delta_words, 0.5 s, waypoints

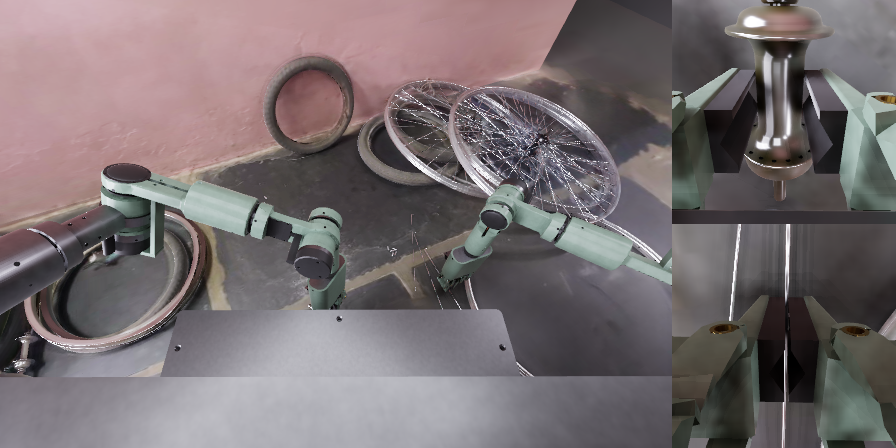R 311 846 368, 0 100 0, 94 0 35, 1. L -21 763 250, 0 99 -15, 54 13 83, 23. Base. Camera 877, -1 83 56, 100 1 0

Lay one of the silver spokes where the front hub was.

R left 13 up 3 near 1 cw 3 close 1 L left 21 up 3 away 6 tipaway 0 close 23 B500500498
